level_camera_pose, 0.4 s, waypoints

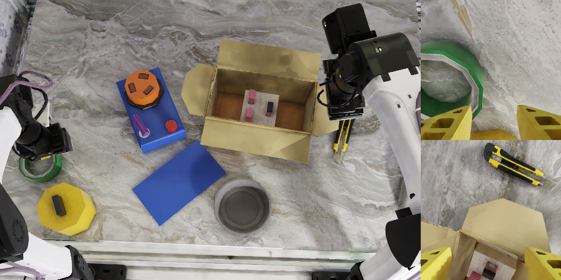R 237 712 363, 12 95 28, 9 27 -96, 60. L -386 871 298, 1 100 4, 96 -2 29, 35. Camera 935, -2 94 35, 100 2 0
R559678341512595528509527404060 L404718324501600504596498529035

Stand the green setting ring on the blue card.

L400719324499600500596501526036
